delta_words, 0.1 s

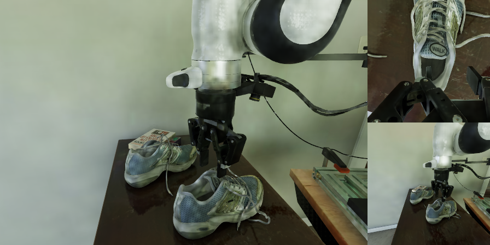R 60 242 393, 1 100 0, 57 0 -82, 52. Camera 393, 0 34 94, 100 0 0

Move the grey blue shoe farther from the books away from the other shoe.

R left 2 up 1 away 12 cw 2 open 37
